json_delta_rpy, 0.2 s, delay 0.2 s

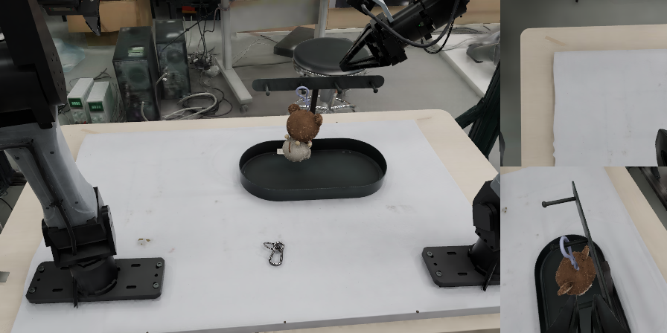R 276 -110 231, 9 79 -61, 97 -21 -13, 11. L 276 361 303, 46 1 -89, 1 -100 -1, 98. Camera -392 93 557, 77 -4 -64, -5 -100 0

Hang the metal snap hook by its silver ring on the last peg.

{"right": {"position": {"x": 7.0, "y": -26.9, "z": 8.9}, "rotation": {"roll": -2.9, "pitch": 1.7, "yaw": -7.5}, "grip": 0.10}}
